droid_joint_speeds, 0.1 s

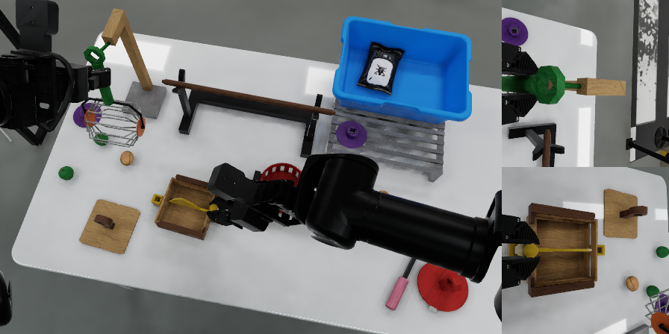R joints -63 -21 96 -93 -53 36 10, 373 142 81, 6 64 -77, 100 -9 0, 16. L joints -21 33 14 -109 52 89 16, 554 396 252, 69 -1 -73, -1 -100 1, 20. Camera 142 22 896, 39 7 -92, 18 -98 0

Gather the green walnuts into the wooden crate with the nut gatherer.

[0.01, -0.02, -0.02, -0.01, 0.03, 0.01, 0.02, 0.64, 0.24, -0.42, 0.32, -0.39, 0.02, 0.00, 0.68, 0.93]
